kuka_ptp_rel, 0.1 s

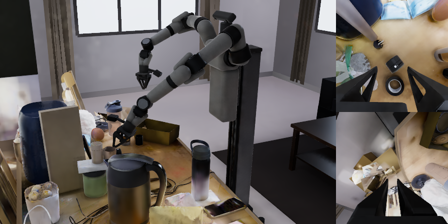R joints -64 92 -74 -104 -28 -40 -52, 306 -384 212, 0 1 -100, 66 75 1, 21. L joints -68 11 -98 -45 85 17 -6, 577 88 91, 46 -27 -85, -61 -79 -8, 74. Camera 913 1703 845, -32 -88 -34, -94 34 0

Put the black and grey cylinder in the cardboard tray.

R: GRIP(21.1)
L: PTP_REL {A1 0.93, A2 -0.70, A3 1.44, A4 0.40, A5 2.50, A6 1.04, A7 3.55}
L: GRIP(75.3)
